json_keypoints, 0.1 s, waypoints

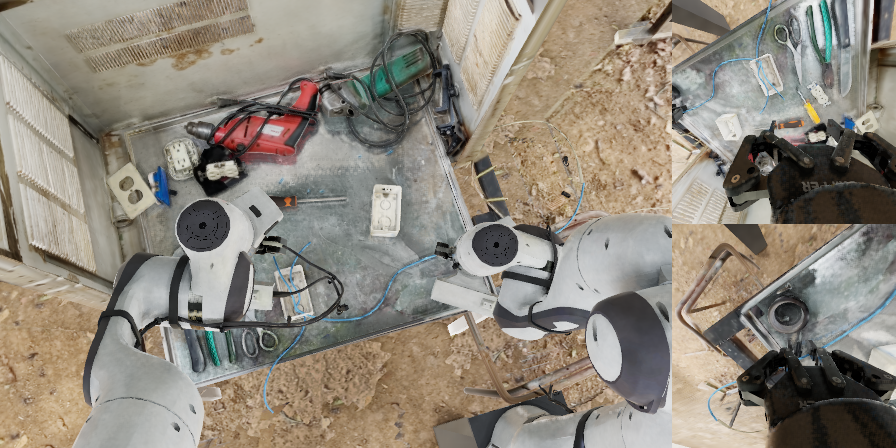R 385 -299 21, 14 -9 -99, 52 85 0, 33. L 484 122 203, 17 -6 -98, 34 94 0, 88. Camera 178 42 1255, 28 -8 -96, -27 -96 0
{"right": {"points": [368.0, -287.4, 139.4, 371.4, -321.0, 21.3, 398.8, -276.1, 21.1]}, "left": {"points": [464.4, 129.4, 320.7, 502.8, 172.2, 202.4, 465.9, 71.2, 202.7]}}

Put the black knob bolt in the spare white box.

{"right": {"points": [367.8, -287.7, 134.0, 372.0, -320.6, 15.8, 398.8, -276.4, 15.8]}, "left": {"points": [464.4, 129.4, 320.7, 502.8, 172.5, 202.5, 465.9, 71.2, 202.7]}}
